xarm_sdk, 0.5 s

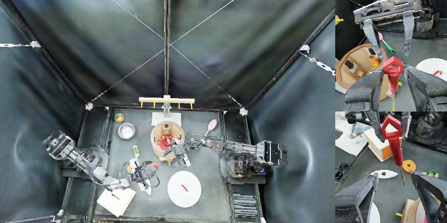R -23 -16 300, -38 80 -46, 89 45 3, 49. L -52 40 329, 48 -80 -36, -88 -43 -22, 27. Camera -204 -17 1252, 44 0 -90, 3 -100 1
right.set_servo_cartesian([-23.4, -16.1, 299.6, 176.5, -62.5, 119.7])
right.set_gripper_position(685)
left.set_servo_cartesian([-52.2, 39.6, 329.4, -149.0, -64.9, -92.6])
left.set_gripper_position(371)

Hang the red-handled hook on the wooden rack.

right.set_servo_cartesian([-34.0, 0.4, 292.0, 179.6, -62.1, 116.4])
right.set_gripper_position(596)
left.set_servo_cartesian([-47.8, 41.3, 327.5, -174.0, -69.0, -69.3])
left.set_gripper_position(0)
